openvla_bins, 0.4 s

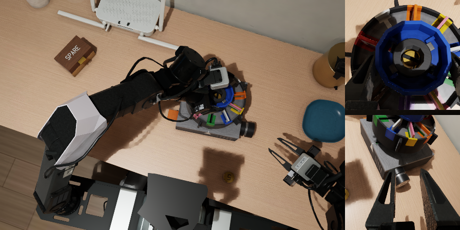R 254 77 743, -64 -57 52, 61 -78 -10, 28. L 114 -54 801, 73 5 69, 16 96 -24, 79. Camera 929, 0 -22 -98

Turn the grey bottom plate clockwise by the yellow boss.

148 107 83 175 142 114 77 129 121 96 121 133 126 103
